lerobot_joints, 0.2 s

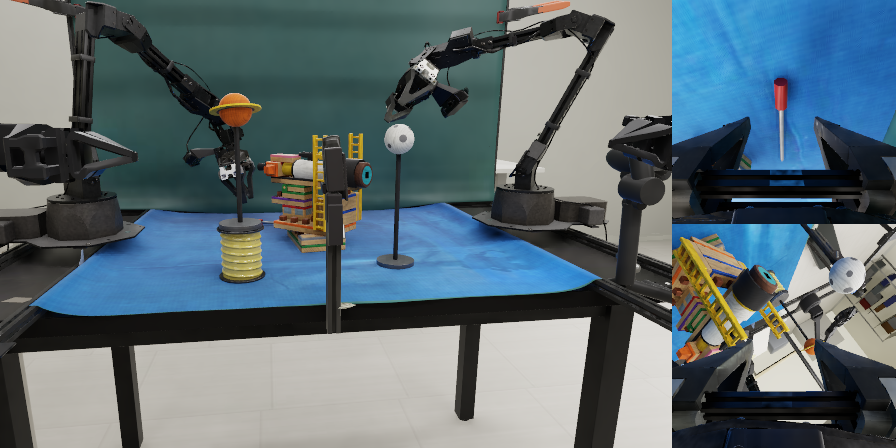R joints -37 -24 33 54 78 130, 22 -171 289, -57 57 -59, -80 -24 54, 54. L joints 42 9 28 -15 45 -116, 227 163 75, -2 -25 -97, 98 -21 3, 55. Camera -979 107 274, 96 -14 -22, -15 -99 0
{"right_j1.pos": -37.2, "right_j2.pos": -23.7, "right_j3.pos": 33.2, "right_j4.pos": 54.4, "right_j5.pos": 77.9, "right_j6.pos": 129.6, "right_grip.pos": 96, "left_j1.pos": 42.3, "left_j2.pos": 8.7, "left_j3.pos": 27.6, "left_j4.pos": -15.1, "left_j5.pos": 45.1, "left_j6.pos": -115.8, "left_grip.pos": 98}

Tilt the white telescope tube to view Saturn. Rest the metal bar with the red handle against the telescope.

{"right_j1.pos": -36.8, "right_j2.pos": -22.1, "right_j3.pos": 28.6, "right_j4.pos": 49.3, "right_j5.pos": 80.3, "right_j6.pos": 123.3, "right_grip.pos": 96, "left_j1.pos": 42.4, "left_j2.pos": 9.9, "left_j3.pos": 27.8, "left_j4.pos": -15.7, "left_j5.pos": 44.7, "left_j6.pos": -115.7, "left_grip.pos": 100}
